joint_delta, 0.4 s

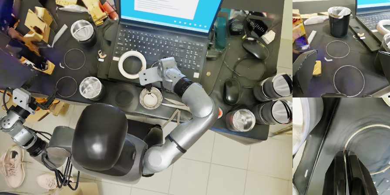R joints -112 -55 105 -6 32 27 60, 275 -105 57, -5 4 -100, 92 39 -3, 2. L joints 12 18 78 -41 -23 51 -82, 153 285 135, 90 -33 -28, -33 -94 4, 82. Camera 90 -81 1007, 11 2 -99, 22 -98 0

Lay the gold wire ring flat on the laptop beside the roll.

R517508505508488500475498
